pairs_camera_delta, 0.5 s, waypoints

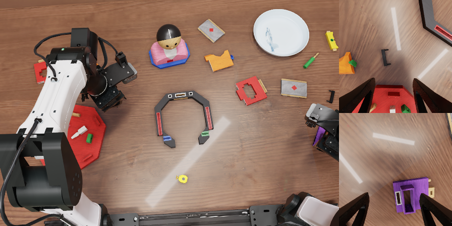R 419 66 782, -8 17 98, 55 -81 19, 68. L -159 -47 808, 22 22 95, 59 74 -31, 51. Camera 850, -2 -33 -94

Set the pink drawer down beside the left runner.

R: position x=+59 y=-4 z=-4 rotation rx=-8.2 ry=+4.6 rz=-8.2 grip=+1 | L: position x=-86 y=+19 z=-13 rotation rx=-2.5 ry=-6.9 rz=-8.7 grip=+1
